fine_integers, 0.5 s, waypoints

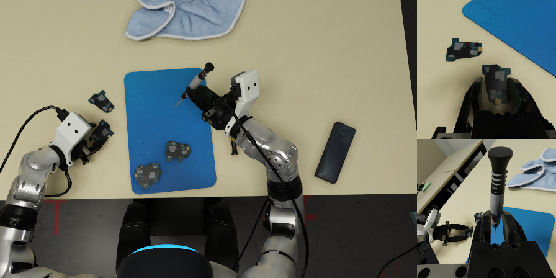R 380 -40 167, 68 68 -28, 51 -71 -48, 14. L 323 178 10, 53 -55 -65, -71 -70 1, 36. Camera 154 -1 855, 18 -9 -98, -2 -100 9
37971,-3957,16698,-20402,-2663,-12261,1373,32330,17826,997,23862,-9946,10955,3627

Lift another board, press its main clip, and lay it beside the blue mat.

37972,-3957,16698,-20419,-2678,-12247,0,32226,17630,1001,23866,-10018,10900,4578
